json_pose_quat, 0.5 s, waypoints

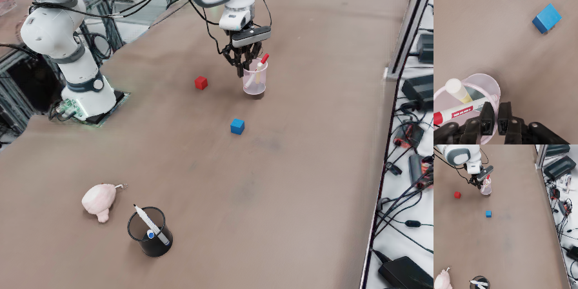R 509 230 109, 0 -3 -100, -68 -73 2, 4. Camera 883 -596 744, -37 57 -74, 90 43 -12
{"arm": {"position": [0.509, 0.230, 0.109], "rotation": [0.014, 0.931, -0.365, 0.008], "gripper": 0.004}}

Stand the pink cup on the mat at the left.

{"arm": {"position": [0.479, 0.156, 0.102], "rotation": [0.002, 0.934, -0.358, -0.002], "gripper": 0.000}}
